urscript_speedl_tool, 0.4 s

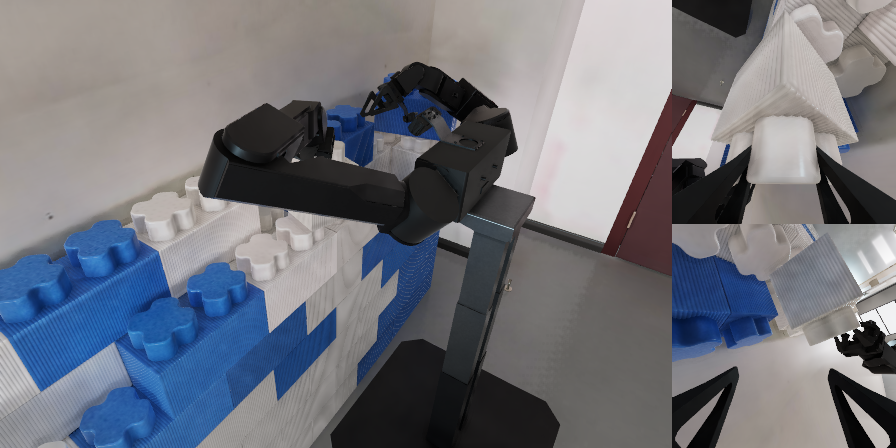R 93 445 1214, -76 53 -39, 20 -38 -90, 91. L -52 480 989, 7 85 52, -99 -1 15, 55. Camera 1640, 0 56 83, 100 0 0

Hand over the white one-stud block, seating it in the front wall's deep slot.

speedl(in_tool([-0.032, 0.062, 0.040, -0.24, 0.51, -0.76]), a=5) # right
rq_move(46) # right
speedl(in_tool([-0.053, -0.030, 0.032, 0.29, -0.01, 0.46]), a=5) # left
rq_move(154) # left
